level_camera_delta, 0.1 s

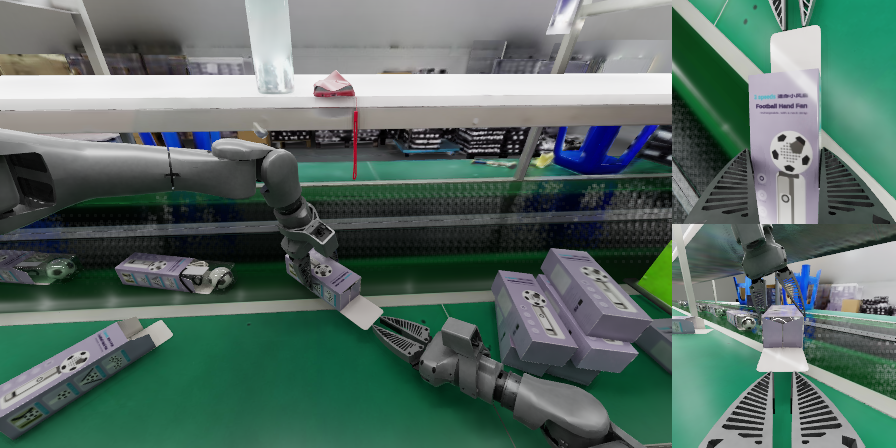R 105 525 409, -72 21 66, 67 -1 74, 23. L -37 477 541, 23 94 25, -64 34 -69, 90. Base. Camera 577, 0 52 85, 100 0 0

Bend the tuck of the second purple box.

R498499504500500500501 L499500501500500500488 B500500500
